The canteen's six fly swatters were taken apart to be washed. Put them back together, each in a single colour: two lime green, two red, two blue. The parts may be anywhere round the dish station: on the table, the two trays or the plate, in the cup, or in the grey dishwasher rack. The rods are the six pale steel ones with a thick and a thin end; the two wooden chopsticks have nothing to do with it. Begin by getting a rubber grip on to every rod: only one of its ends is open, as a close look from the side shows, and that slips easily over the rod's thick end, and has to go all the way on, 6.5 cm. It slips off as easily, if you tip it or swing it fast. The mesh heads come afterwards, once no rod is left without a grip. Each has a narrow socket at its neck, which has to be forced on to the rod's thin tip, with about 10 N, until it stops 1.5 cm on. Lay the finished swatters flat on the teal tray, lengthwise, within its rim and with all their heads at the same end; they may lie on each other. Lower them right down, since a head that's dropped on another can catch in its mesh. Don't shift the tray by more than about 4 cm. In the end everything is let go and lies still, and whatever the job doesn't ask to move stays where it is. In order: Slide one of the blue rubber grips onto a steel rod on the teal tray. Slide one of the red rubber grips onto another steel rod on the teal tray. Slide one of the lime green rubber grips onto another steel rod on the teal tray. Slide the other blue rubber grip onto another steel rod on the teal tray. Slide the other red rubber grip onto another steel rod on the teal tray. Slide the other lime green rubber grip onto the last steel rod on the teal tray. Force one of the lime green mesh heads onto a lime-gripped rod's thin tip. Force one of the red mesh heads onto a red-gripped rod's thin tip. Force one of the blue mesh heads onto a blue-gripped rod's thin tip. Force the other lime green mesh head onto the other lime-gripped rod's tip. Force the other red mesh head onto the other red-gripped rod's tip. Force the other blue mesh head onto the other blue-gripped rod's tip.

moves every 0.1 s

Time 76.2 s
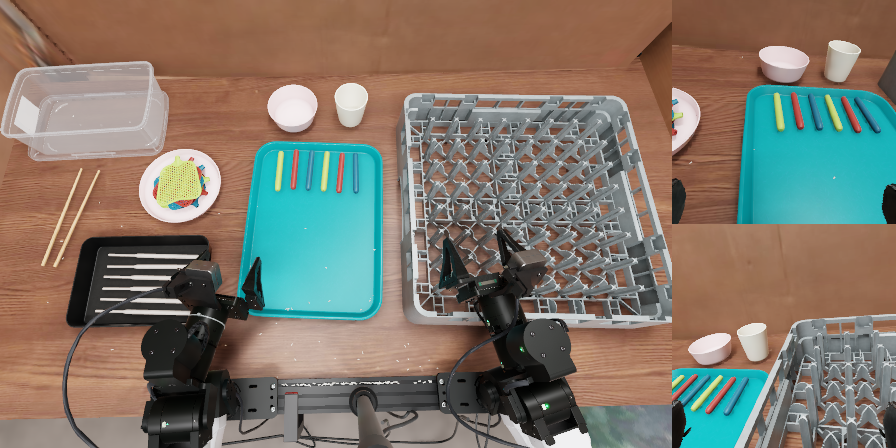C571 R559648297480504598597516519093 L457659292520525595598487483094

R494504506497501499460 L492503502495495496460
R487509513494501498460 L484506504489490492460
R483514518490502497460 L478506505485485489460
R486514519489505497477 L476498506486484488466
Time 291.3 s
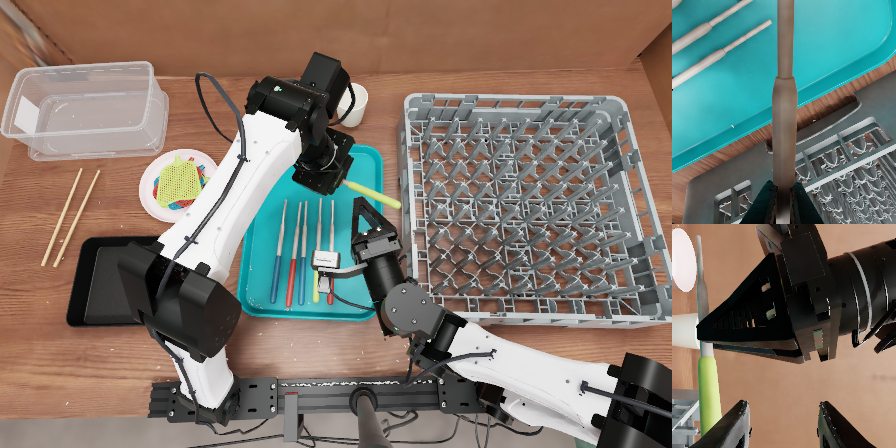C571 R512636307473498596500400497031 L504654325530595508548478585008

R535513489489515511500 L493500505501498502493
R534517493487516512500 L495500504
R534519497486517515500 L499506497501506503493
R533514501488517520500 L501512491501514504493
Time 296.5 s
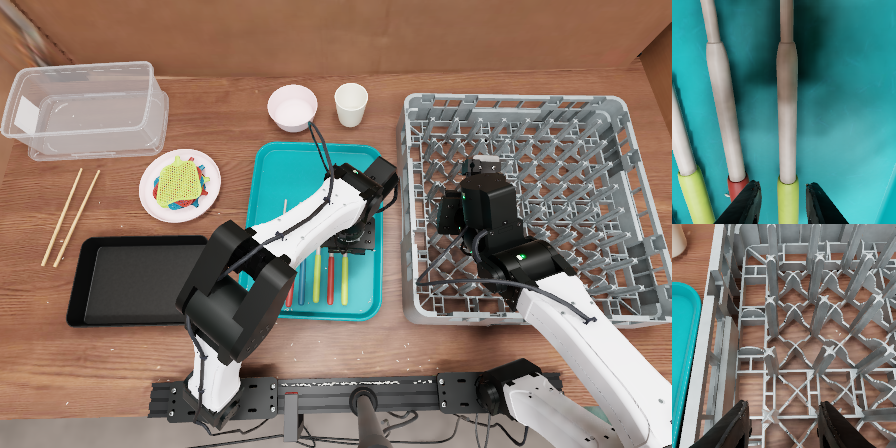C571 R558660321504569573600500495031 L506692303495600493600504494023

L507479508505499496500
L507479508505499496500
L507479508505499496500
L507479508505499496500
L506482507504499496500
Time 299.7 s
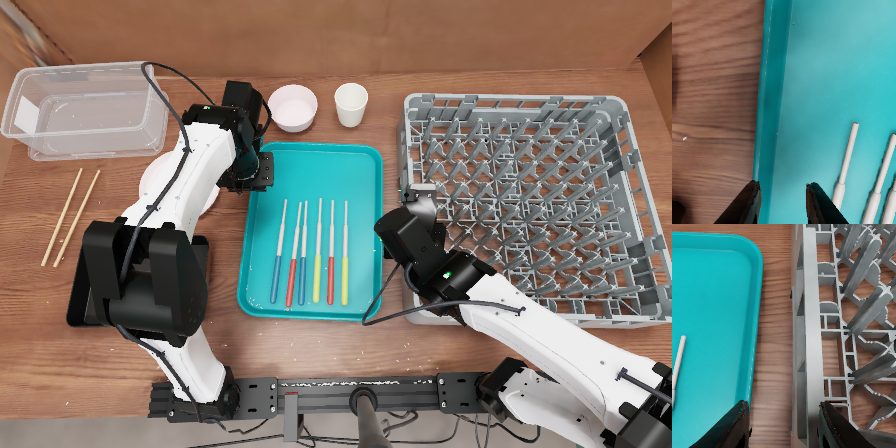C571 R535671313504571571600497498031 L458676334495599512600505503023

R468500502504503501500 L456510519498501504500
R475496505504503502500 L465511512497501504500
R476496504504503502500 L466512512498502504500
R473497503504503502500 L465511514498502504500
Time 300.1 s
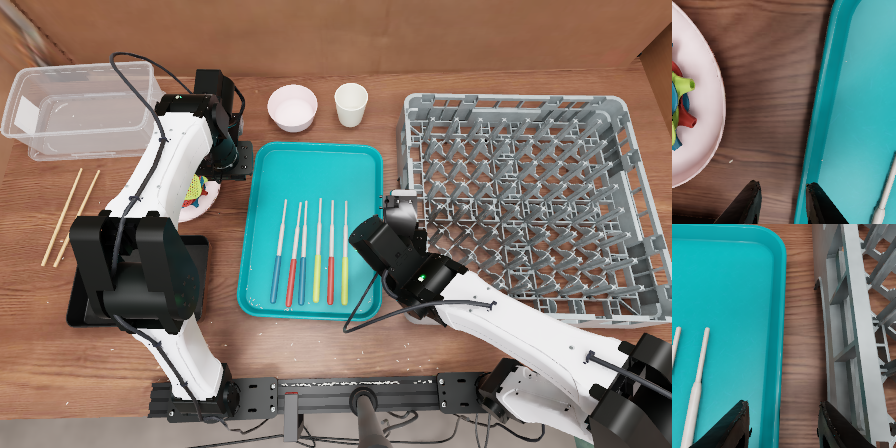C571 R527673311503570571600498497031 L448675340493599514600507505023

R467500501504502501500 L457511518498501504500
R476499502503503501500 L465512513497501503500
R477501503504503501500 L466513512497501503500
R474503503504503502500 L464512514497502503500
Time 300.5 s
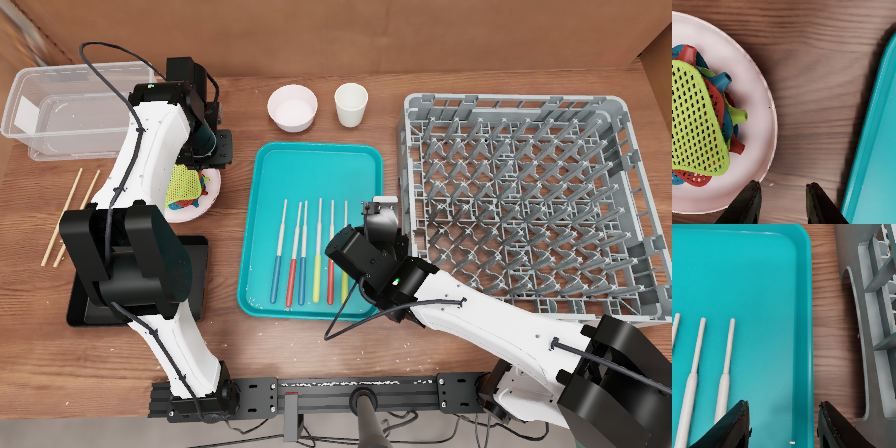C571 R520675310504570571600497497031 L438674346491598516599508506023

R468507501504502501500 L458511518498501503500
R475503502504502502500 L466513511498501503500
R479506505504502502500 L466514511498501503500
R480510507504502503500 L465513514497501503500
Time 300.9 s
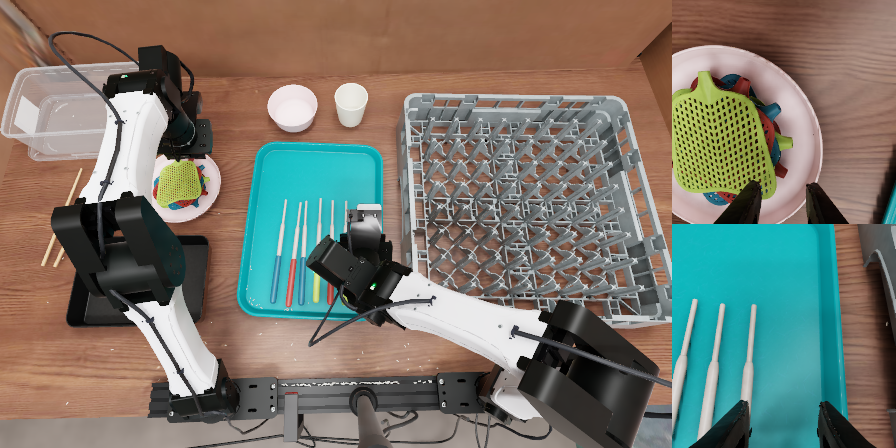C571 R514680309504570571600497497031 L428672352489598518599510507023

R480516506504501502500 L460514516497501503500
R483513504503501501500 L465516511497500502500
R488511507503501500500 L472523508497501502500
R490510511503501501500 L479526507497501502500
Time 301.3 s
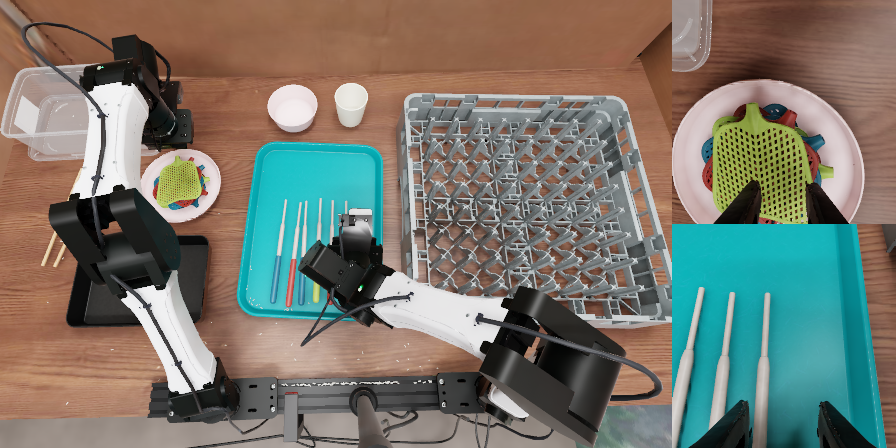C571 R510686309504569572600498497031 L419672356487597519599511509023

R491508513503501501500 L482530505497501502500
R495508512 L482529506497500502500
R495507511 L482527504497500502500
R496506511 L483526503497500502500
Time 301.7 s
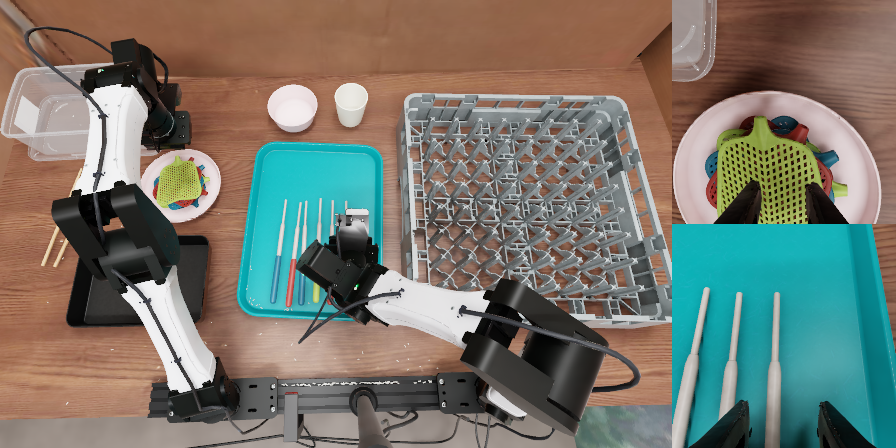C571 R509689311503569573600500496031 L416676358487597519599512509023

R497506511 L484524504497500502500
R497506511 L485523504
R497506511 L485524504
R497505509 L485524502497500502500
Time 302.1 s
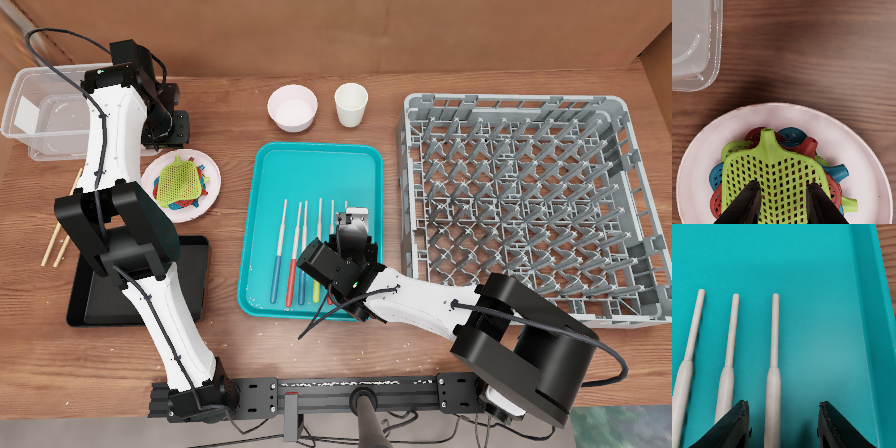C571 R509690312503568573600500496031 L414677360486597520599512509023

R496503508 L487522500
R496502507 L488520499
R496501507 L490520498497500501500
R496501507 L490520497497500501500
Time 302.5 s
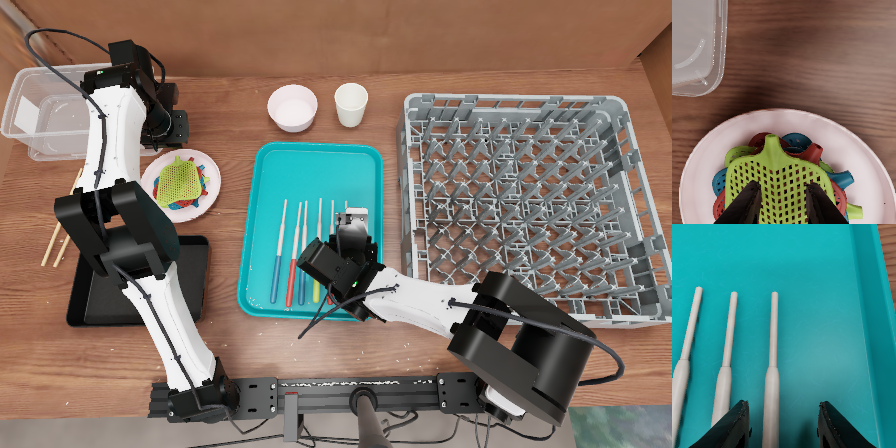C571 R509691312503568573600499496031 L413678361486597521599513509023

R496501507 L490520497496500501500
R496499506 L491521496496500501500
R497497505 L493520495496500500500
R498497503 L496515496496500500500
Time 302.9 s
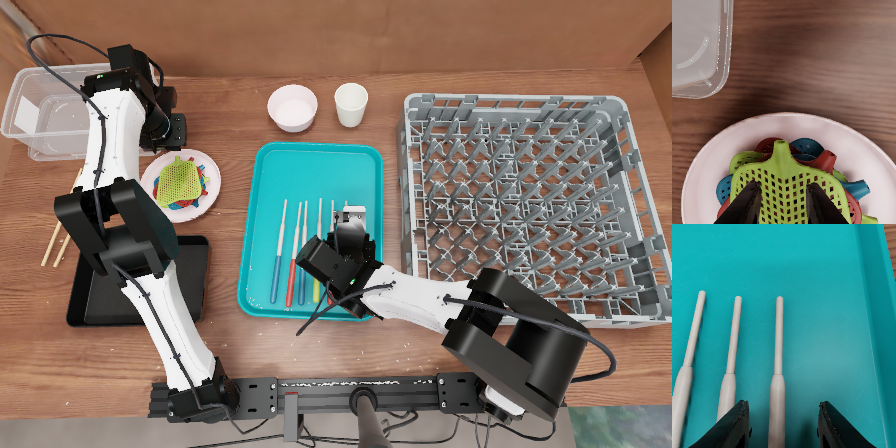C571 R508691313503568573600499496031 L411681360485597519599513509023

L499509497
L500504499
hold
L501496500
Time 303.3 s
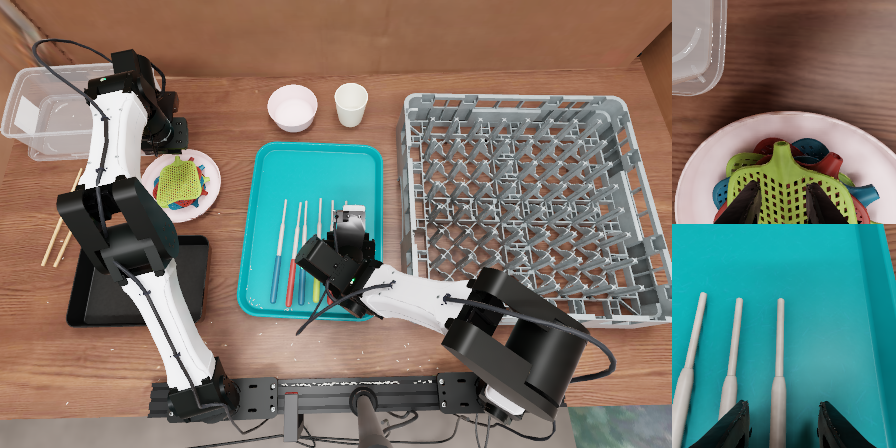C571 R508691314503568573600499496031 L411684360485597517599513509023

L501496500
L500497501
L500496502
L500496502
L500496502
L500498502
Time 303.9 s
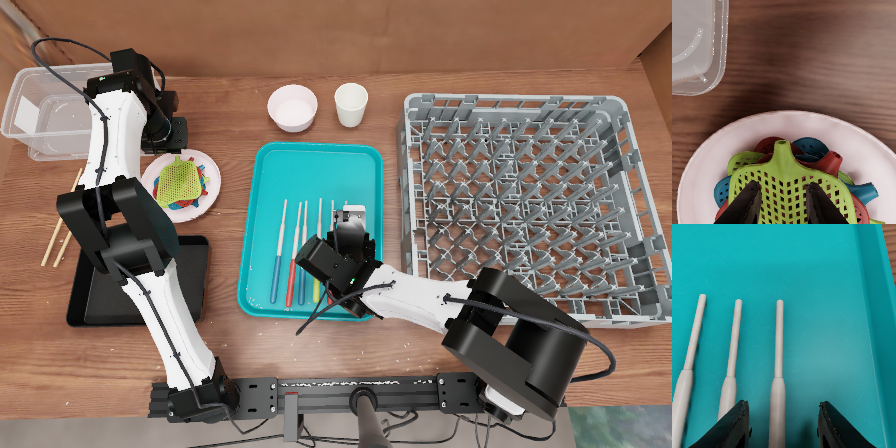C571 R508691314504568573600499496031 L411683360485597518599513509023

hold
hold
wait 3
L499508501500500501500
L498515501500500502500
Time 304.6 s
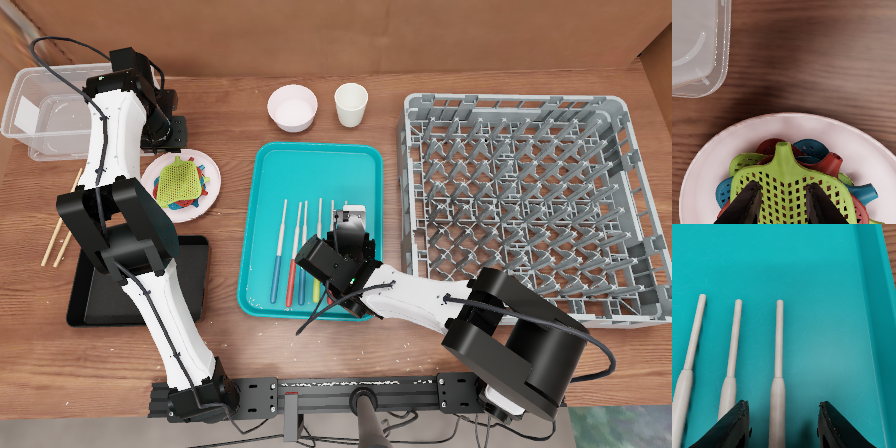C571 R508691314504568573600499496031 L411682361485597519599514509023

L498520500
L499523496497500502500
L499522496497500502500
L500522496497500502500
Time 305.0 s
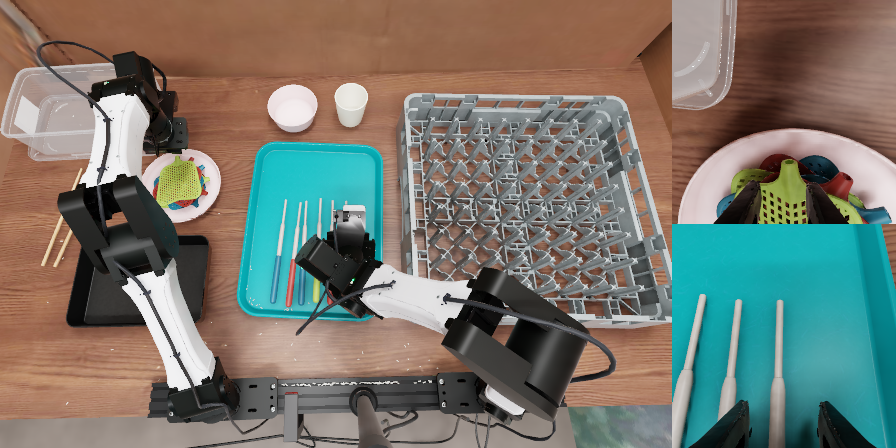C571 R508691314504568573600499496031 L409685362482596520598516510023

L500522495497500501500
L501522495497500500500
L501521496497500500500
L501519496497501500500
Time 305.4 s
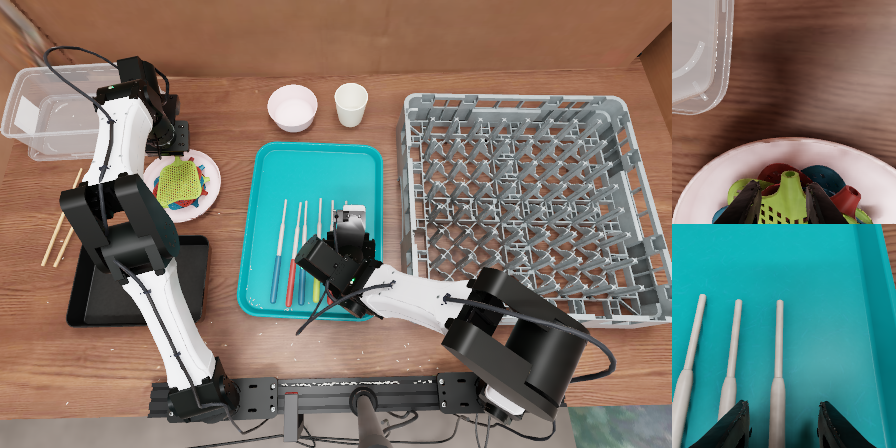C571 R508691314504568573600499496031 L409688362481596520598517510023

L501517495497501500500
L502514495
L502513495
L502513495
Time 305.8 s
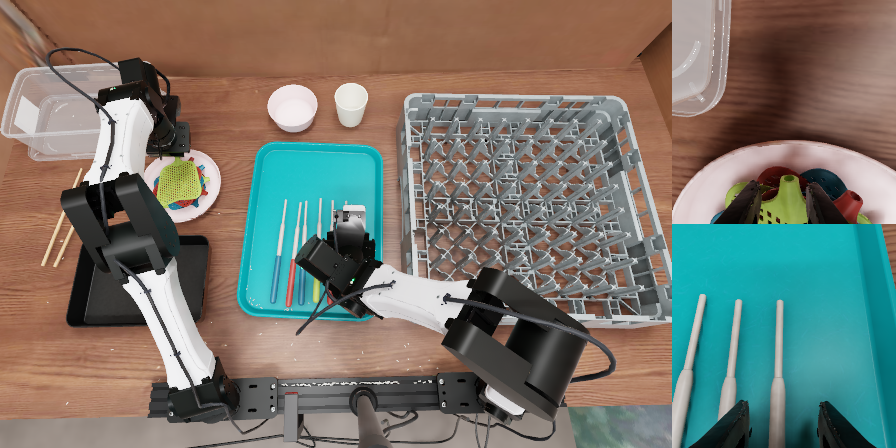C571 R508691314504568573600499496031 L409689362481596520598517510023

L502512495
L502510496
L501506498
L501503499
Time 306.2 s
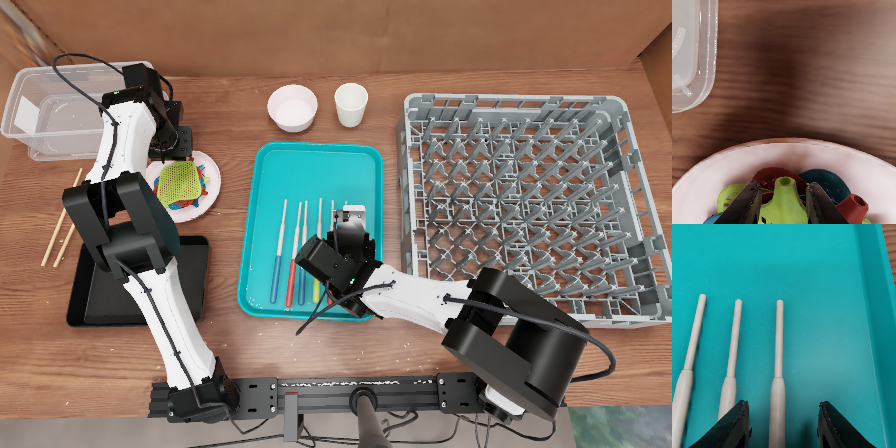C571 R508691314504568573600499496031 L409692361481597518598517509023

hold
hold
hold
L500498501
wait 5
R498501503 L500501499
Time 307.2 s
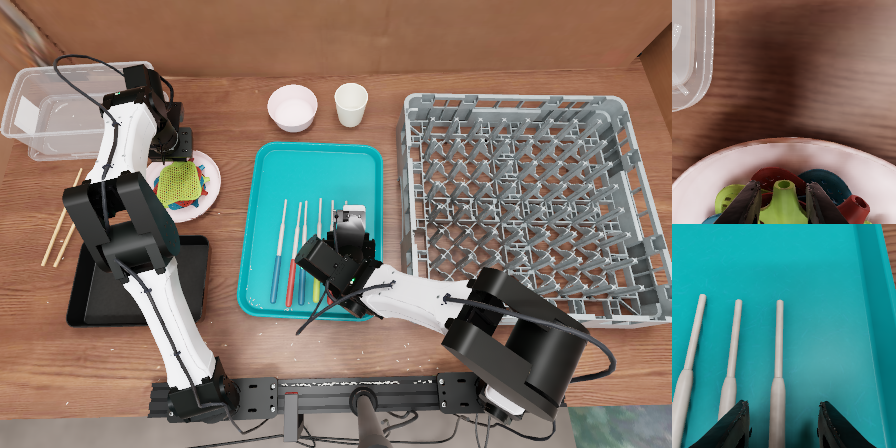C571 R508691314504568573600499496031 L409693361481597518598517509023

R495501505 L500503498
R498508502 L500505498
R502514498 L500504498
R505519497 L500502500
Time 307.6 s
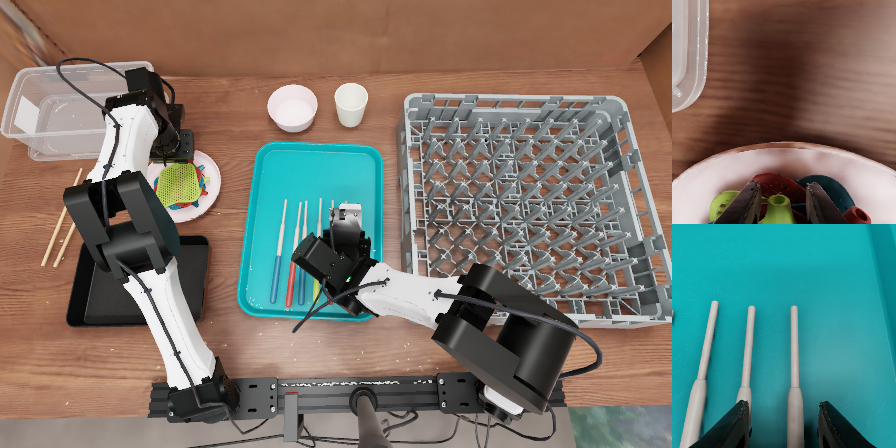C571 R505692316502566575600502496031 L409694360481597518598517509023

R508524495498500497500 L500502499
R511525493497500496500 L500502499
R512523492497500496500 L500502499
R511517493498499496500 L500502499
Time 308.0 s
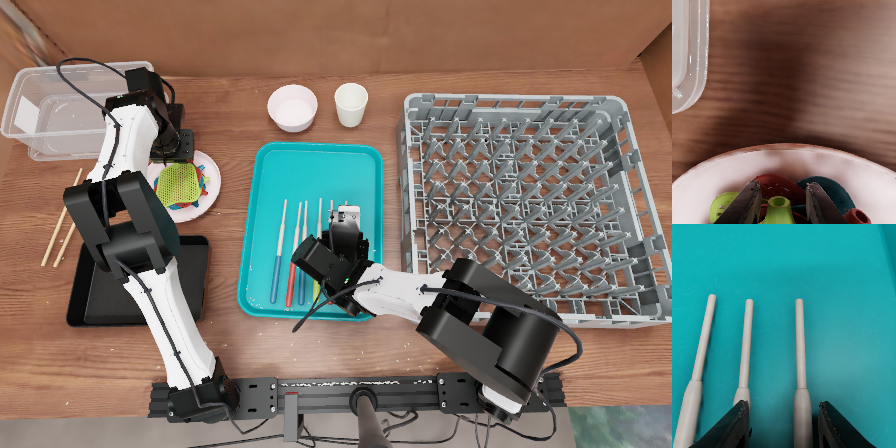C571 R505695316502565576600502496031 L409694361481597518598517509023

R511516492497499496500 L500502499
R512516491496499496500 L500502499500500500490
R510512492496499497500 L500502499500500500490
R510511492497499497500 L500502498499500500482
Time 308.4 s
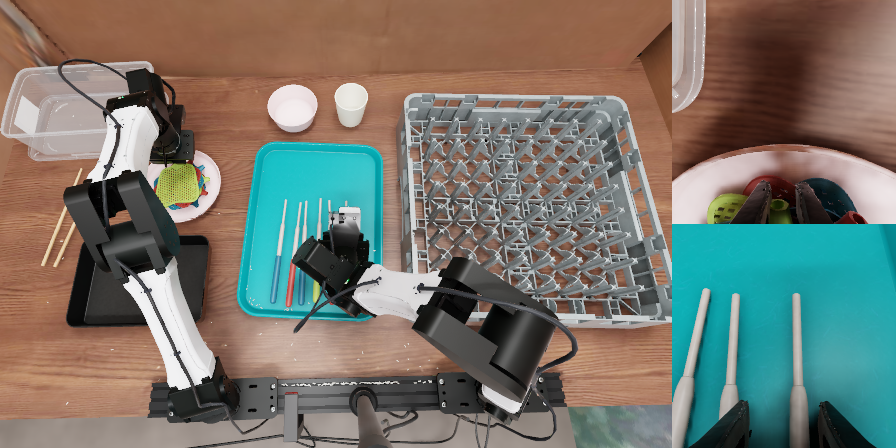C571 R506697316502566575600501496031 L409695360481597518598517509011

R510511492497499497500 L500500499500500500486
R507509493497499497482 L500500500500500500492
R507509493496499497482 L500500500500499500493
R504508494496499499478 L500500500500499500493
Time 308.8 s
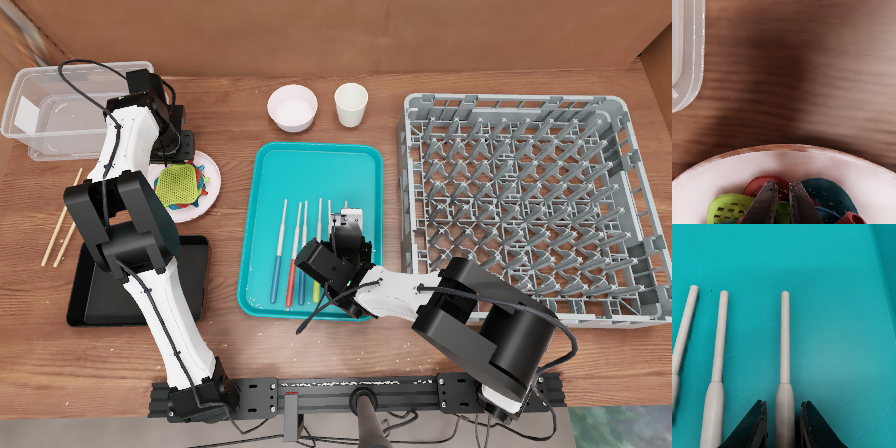C571 R507697316504565576600499496011 L409695360481597518598517509008

R503509494496499500486
R502508494496499500493
R503508494496499499493
R499498498496499500493 L501493499
R496488502497499500493 L503486497
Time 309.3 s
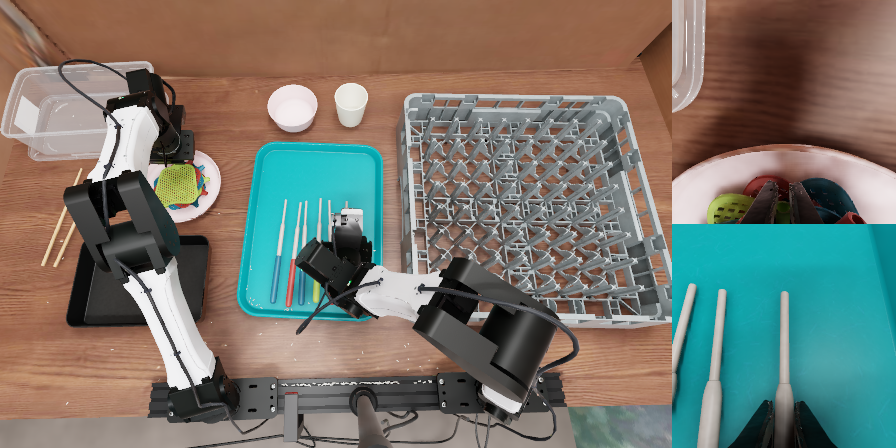C571 R508697315505566575600498496008 L409695360481597518598517509008

R493477505 L504474495
R488468509 L506461494
R488458509500500506493 L508446498507505500493
R488448509502500510493 L510432506515510501493
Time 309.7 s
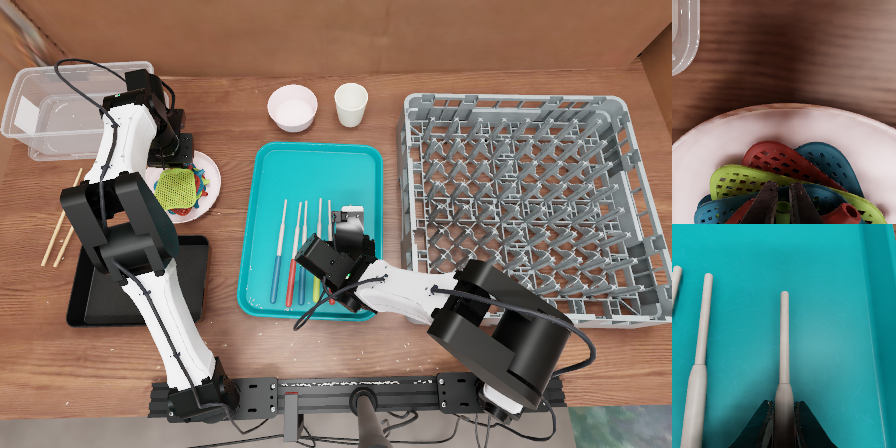C571 R510695313508573568600492497008 L410691356482597514598517507008

R488444511502500516493 L517432506520516501493
R488440516503501522493 L523441505521520500493
R490443517502502524493 L533458500518524499493
R492449514500502523493 L540469499516525498493
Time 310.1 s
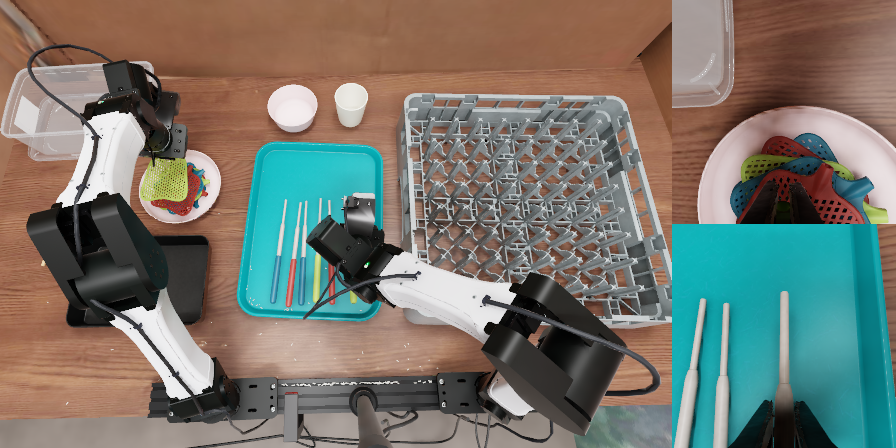C571 R511685314497577564600507497008 L414677357483592537598519496008

R494455511498501522493 L546474498516526498493
R494456510497501523493 L549474498517527499493
R494454510498501523493 L550473498518527499493
R494453510498501523493 L550473498518526499493
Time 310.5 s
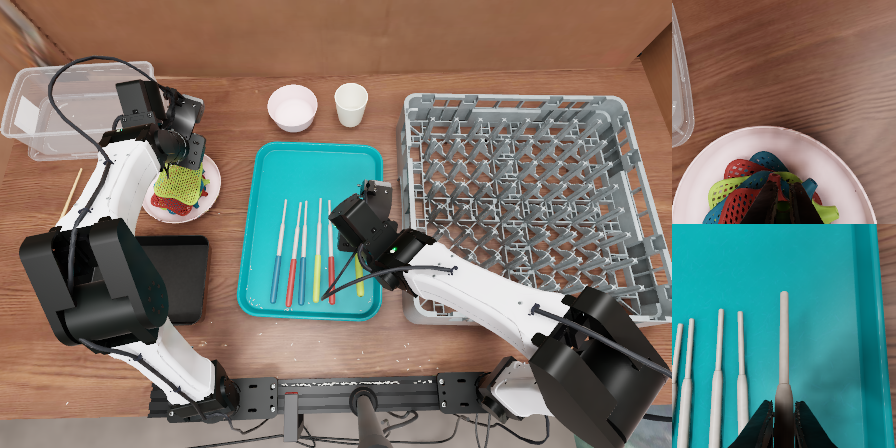C571 R512679315483581556597524494009 L426674356494584554595522477008

R494453510498501523493 L550475497518526499493
R494452510498501523493 L551476496518526499493
R493450511499501524493 L551477495518527499493
R492447512499501524493 L551476495518527499493
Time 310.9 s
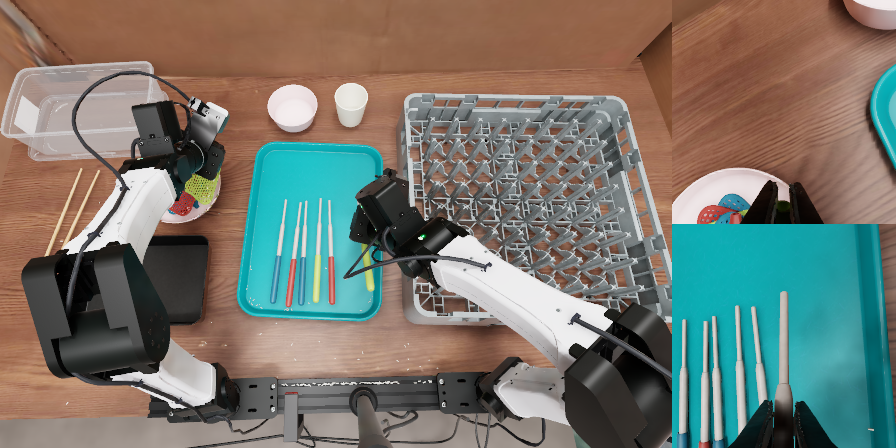C571 R515675314470583547591540488009 L439671355507573568587528460008

R492445513499501524493 L552476495518527499493
R491443514500501524493 L552476494518527499493
R490441515501501525493 L553476493518527499493
R492440514501501524493 L552476492518527499493
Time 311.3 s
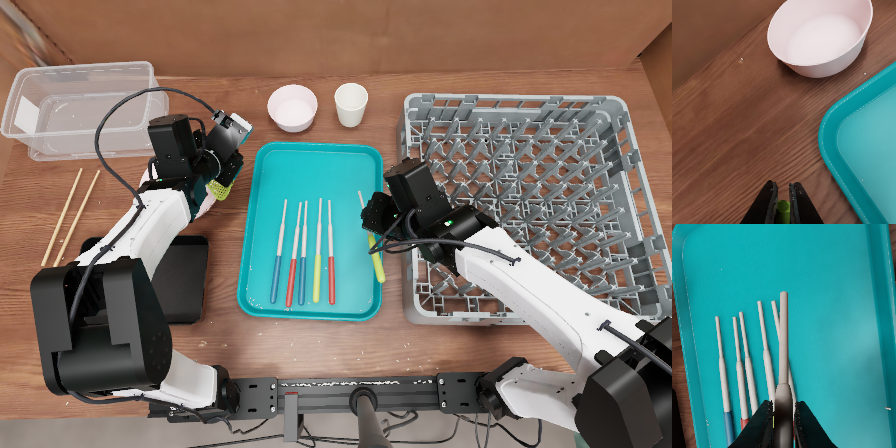C571 R516669315455580539581555480009 L451668355524561576577536447008

R493440514501501524493 L552476492518527499493
R493440514501501524493 L552476491518527499493
R494440513501500523493 L552476490519527500493
R495440512501500523493 L552476489519527500493
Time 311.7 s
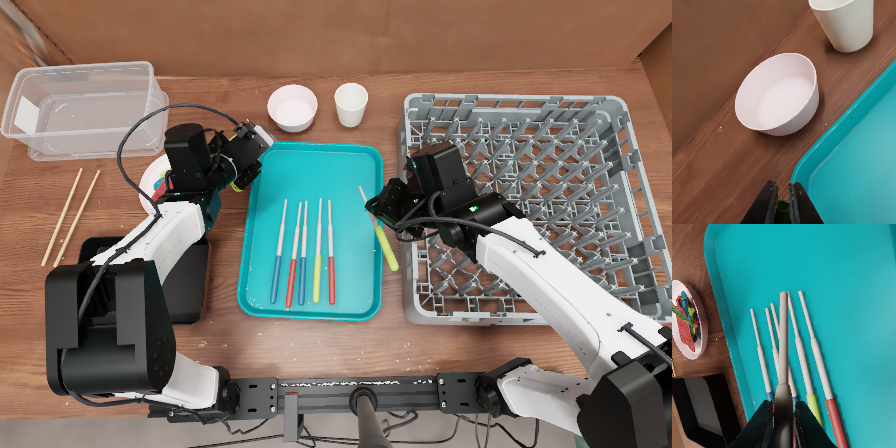C571 R518662316441574533569567472009 L465665354541547578564547439008

R495440512501500523493 L552478488518527500493
R495441512501500523493 L551480487518527500493
R495443511501500522493 L551484487517527500493
R495445511501500522493 L550490486515527500493
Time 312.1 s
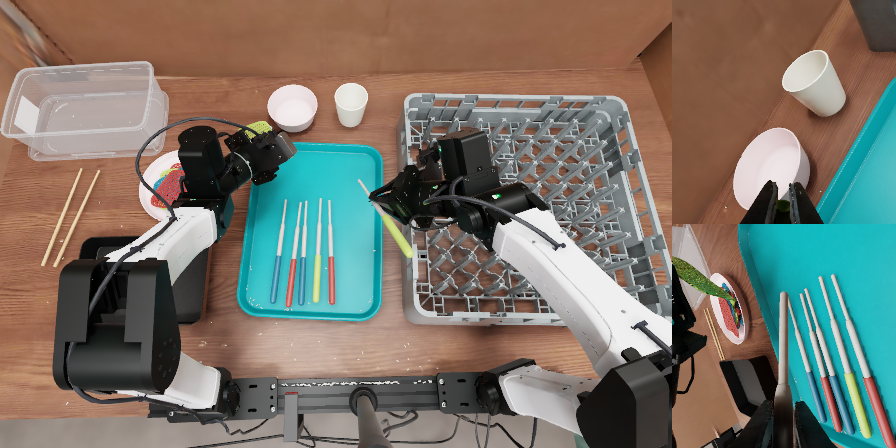C571 R519655317428564528554576464009 L478658353558531575549561437008

R495447512501500521493 L550495485514527500493
R495448513501500521493 L549494485515527500493
R495452514500500521493 L548493484516527501493
R495457514499500520493 L544490484516526501493
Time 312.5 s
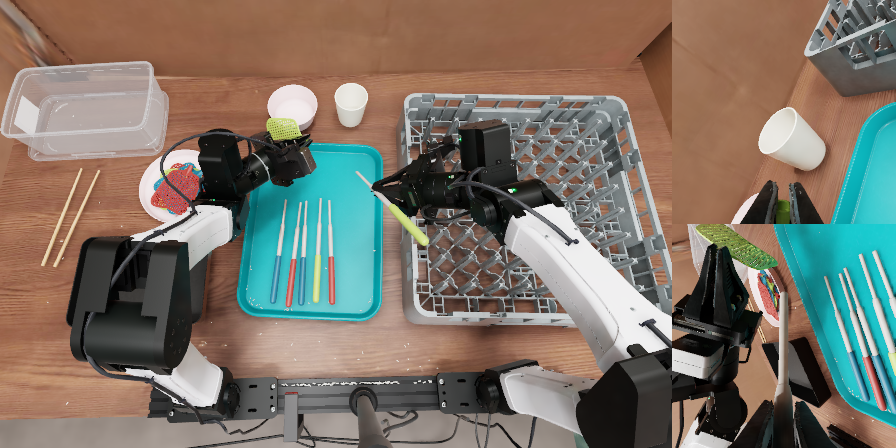C571 R519648319417550525537583458009 L491658350574522564534570437008

R495465512500500515493 L533488487512521500493
R494470511500500513493 L529484489513519500493
R494473512501500512493 L527481491514518499493
R496477511500500512493 L527481491514518499493
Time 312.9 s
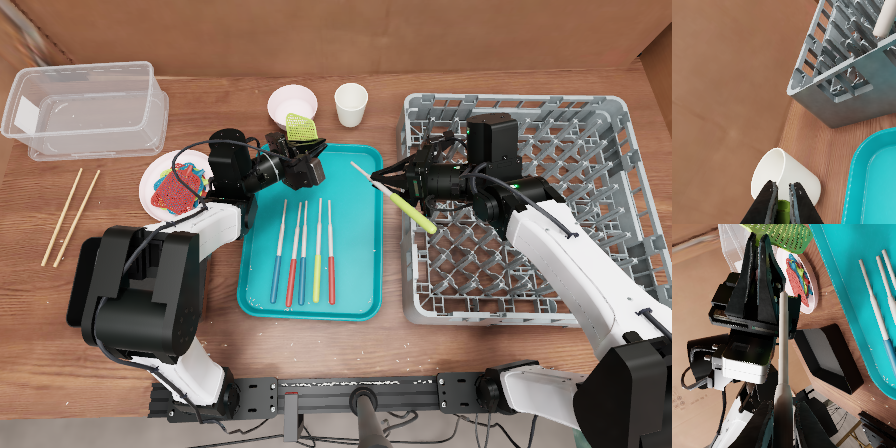C571 R518643321411538523526586456009 L498657347583516554524576440008

R497482508499501509493 L522485491511515500493
R497486507498501507492 L519485491510514500493
R497488507499501506493 L517484491510513499493
R497489508499501506493 L516484491510513499493
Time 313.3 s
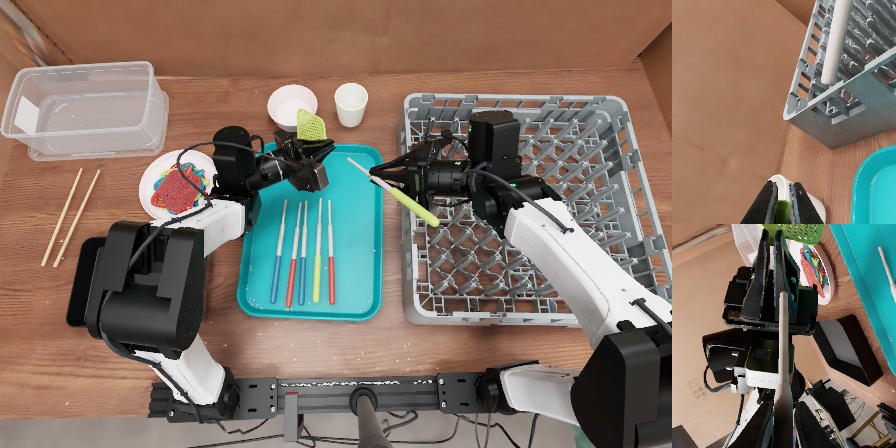C571 R517642322408532522519586453009 L501656345588513547519580443008

R498490508499501506493 L516485491509513499493
R498490508499501506492 L515485491510512499493
R498490508500501506493 L515485491510512499493
R498490507500501505493 L513487492508510500493
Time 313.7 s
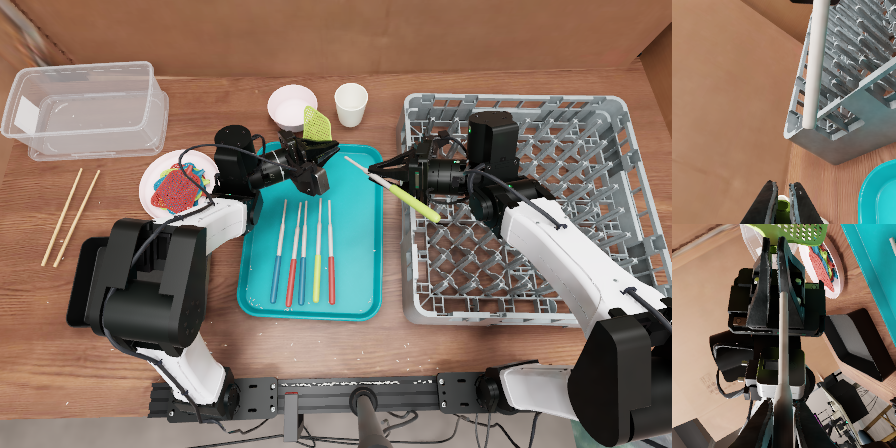C571 R516642323406527521514585450009 L503654344591510541515583447008

R499490506501502503493 L511488495506508500493
R499489505502502501493 L509489496505507499493
R500489506503502501493 L508490497504506499493
R500488506504502500493 L508491497503505499493
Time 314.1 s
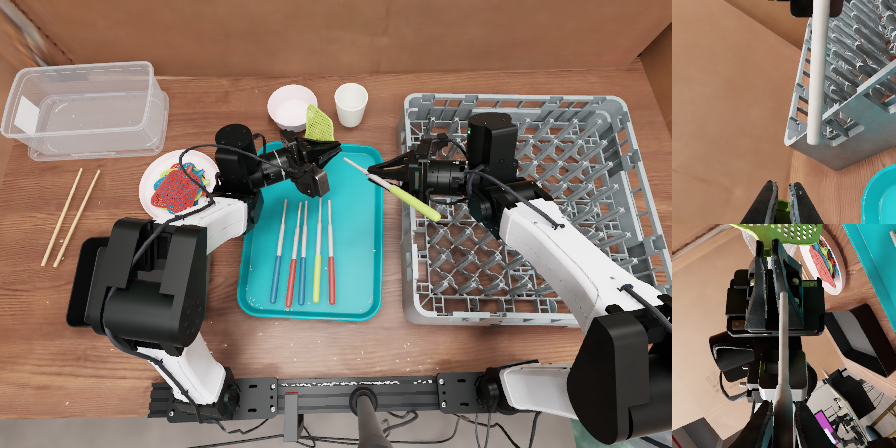C571 R516643323406526520512584448009 L504654343592509539513585449008

R500488506504501500493 L507490498503505499493
R500488506505501500493 L506492498503504499493
R500488506505501500493 L504495498502503500493
R500489506504501500493 L502499498
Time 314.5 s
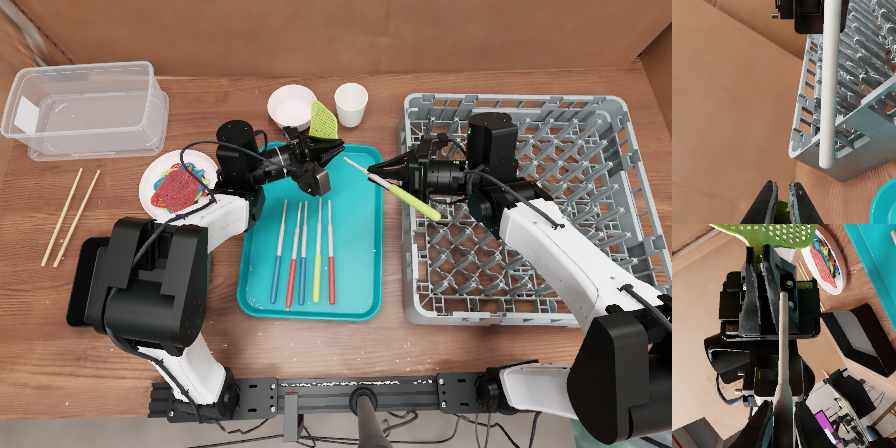C571 R516642323406526520512584448009 L506651343593507535512586450008

R500489506504501500493
R500492504503501500493
R500495502
R500497501
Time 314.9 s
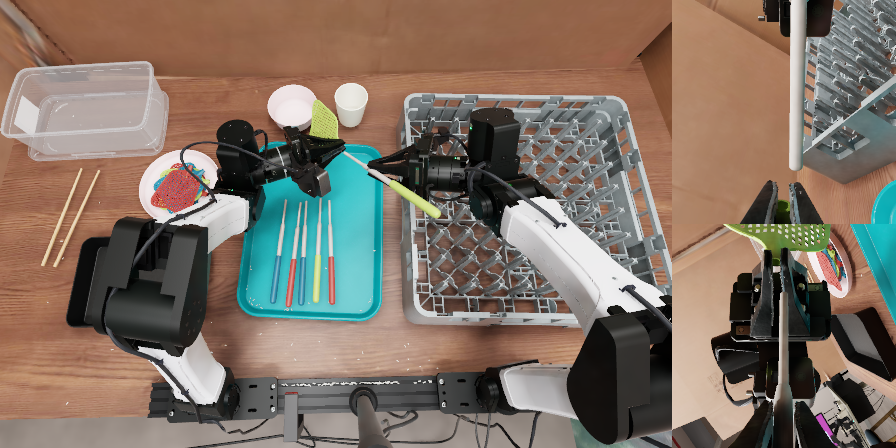C571 R516641324406526522512586450009 L506651342593507535511586451008

R500497501
R500497500
R500498499
hold
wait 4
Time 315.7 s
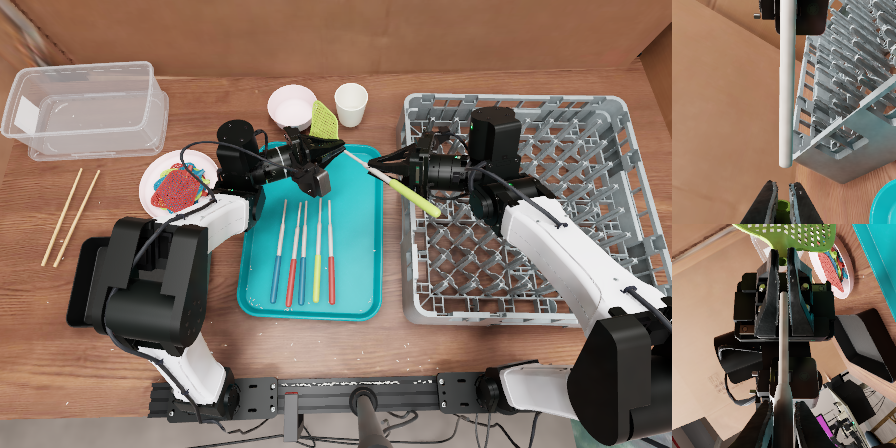C571 R516640325406526522512586450009 L506651342593508535511586450008

hold
hold
hold
L499497497499493503493
L499495493499487507493
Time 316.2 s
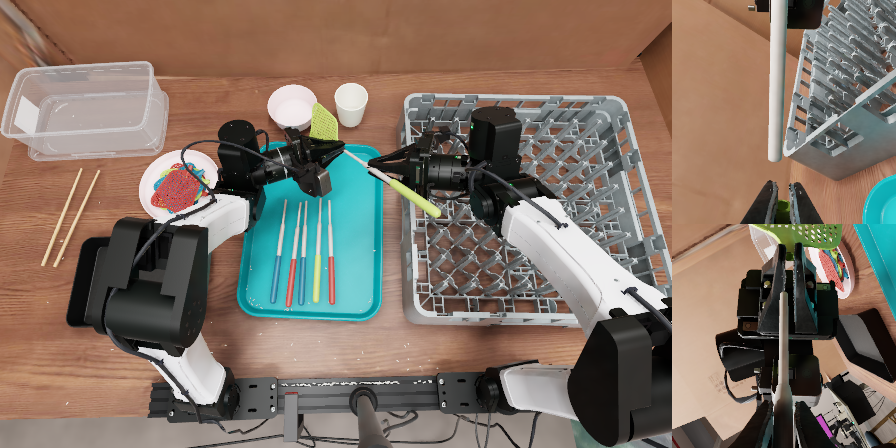C571 R516640325406526522512586451009 L506653342592511537511584447008

L499491493502488506493
L497488496505492504493
L495497499502494502493
L496503497500496502493
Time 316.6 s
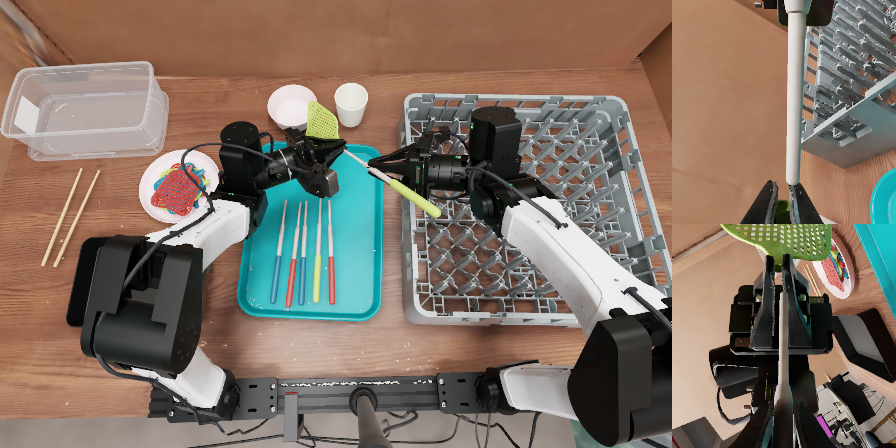C571 R516640325406526522512586451009 L506650342589513544511586451008

L497502496
L497500495
L498498495
L499497497
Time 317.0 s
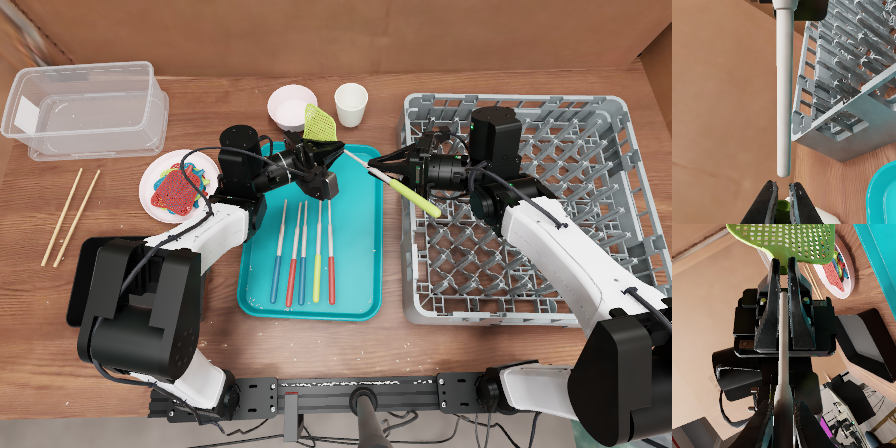C571 R516640325406526522512586451009 L506650341588514545511587451008

L500499498
hold
hold
hold
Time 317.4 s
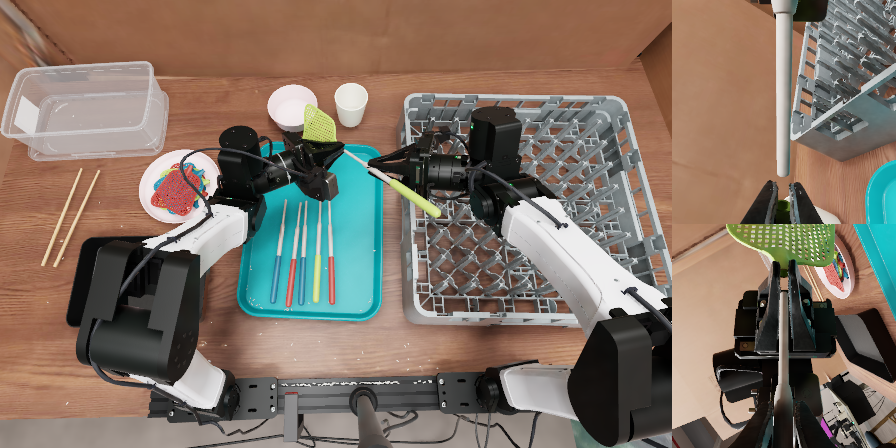C571 R516640325406526522512586451009 L505651341588514545511586451008

hold
R500501501 L501499499500501499493
R500500501500501500493 L501500499499501499493
R500500501499501500493 L501500498498502499493
R500501500498501500493 L502499497498502498493
L502499497498502498493
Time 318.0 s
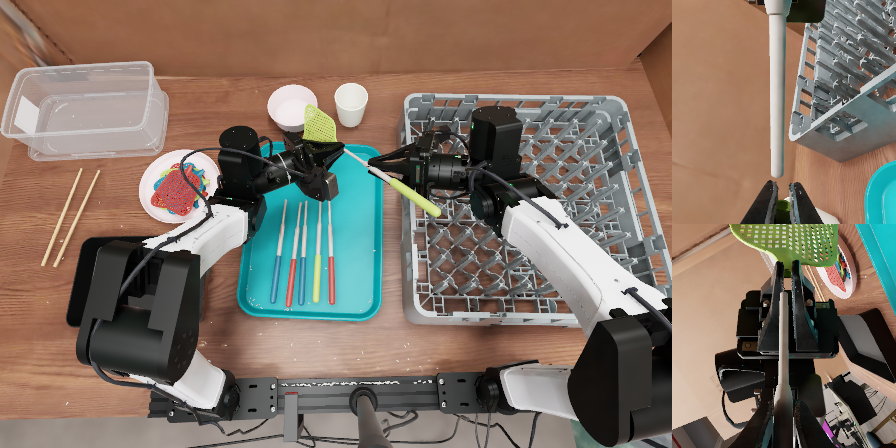C571 R516639325406525522511586450009 L506651341588514545511586451008

L502500497498502499493
L501500497
L501499498
L501499498
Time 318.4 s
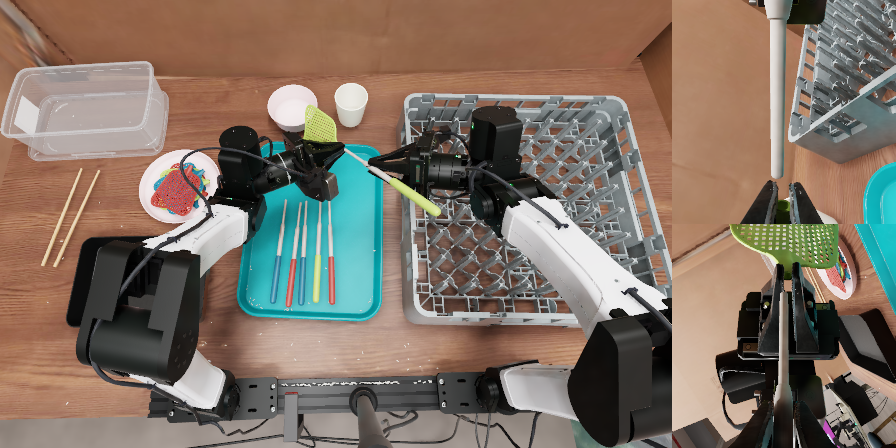C571 R516639325406525523511586450009 L506651340588514545511586450008

L501499498
hold
hold
hold
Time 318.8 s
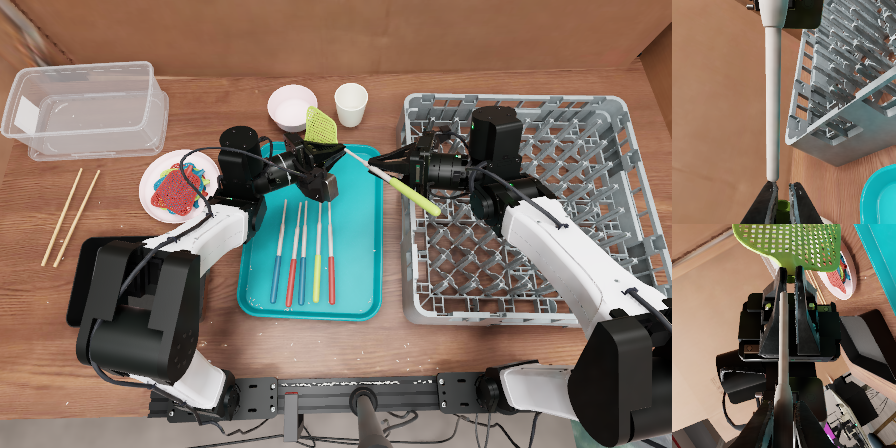C571 R516639325406525523511586450009 L506651340589514543511585449008

hold
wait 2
R500501499495501501493 L500499501498500498493
R499501499490502502493 L500499501497499497493
R499500499491502502493 L500499501497499498493
